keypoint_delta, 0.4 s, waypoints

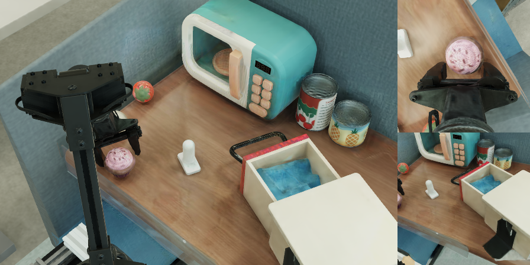R -133 739 633, 23 97 -1, -95 22 -23, 51. Camera 763, 0 74 68, 100 0 0

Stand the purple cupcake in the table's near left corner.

R493438503506498503498501502
